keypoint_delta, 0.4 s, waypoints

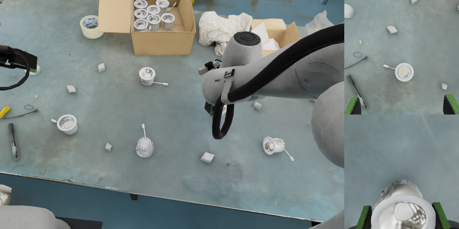R 227 782 475, 1 100 -2, 82 0 57, 66. L -328 462 375, 4 89 46, 100 -1 -7, 85. Camera 848, 6 87 49, 100 -7 0

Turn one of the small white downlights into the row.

R498519501532501527465500482
